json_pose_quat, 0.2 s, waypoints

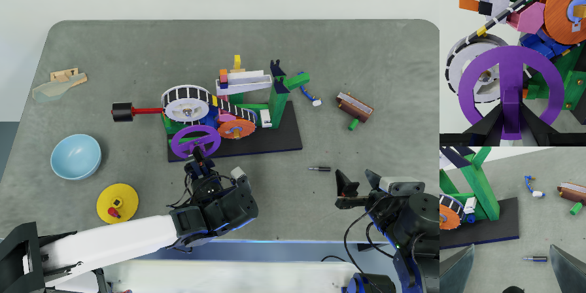R 241 -267 202, 86 24 -45, 12 -95 -28, 69. L 290 68 200, 94 22 -25, -19 -25 -95, 14. Camera -2 7 851, 43 2 -90, 2 -100 -1
{"right": {"position": [0.241, -0.267, 0.202], "rotation": [0.153, -0.850, 0.020, -0.504], "gripper": 0.069}, "left": {"position": [0.290, 0.068, 0.200], "rotation": [0.440, -0.665, 0.428, -0.426], "gripper": 0.014}}

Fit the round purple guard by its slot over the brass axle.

{"right": {"position": [0.241, -0.267, 0.201], "rotation": [0.153, -0.850, 0.019, -0.504], "gripper": 0.070}, "left": {"position": [0.310, 0.058, 0.200], "rotation": [0.449, -0.651, 0.428, -0.437], "gripper": 0.000}}
